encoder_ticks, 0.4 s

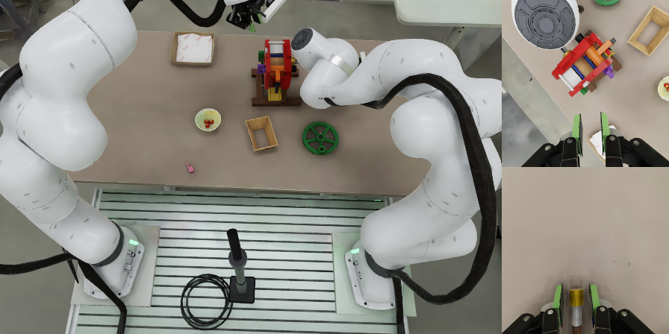R joints 3 12 20 -125 -41 118 134, 505 -318 21, 5 -55 -84, -99 -13 2, 33. L joints -32 7 -4 -87 -7 108 91, 518 -5 324, 10 -24 -97, -81 55 -22, 26. Camera -204 -17 1076, 38 0 -92, 4 -100 1
2081,2189,2281,626,1582,3393,3573,33,1680,2133,2000,1063,1972,3274,3088,26

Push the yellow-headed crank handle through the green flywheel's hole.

2080,2191,2280,624,1580,3397,3574,30,1680,2133,2000,1063,1972,3274,3088,26
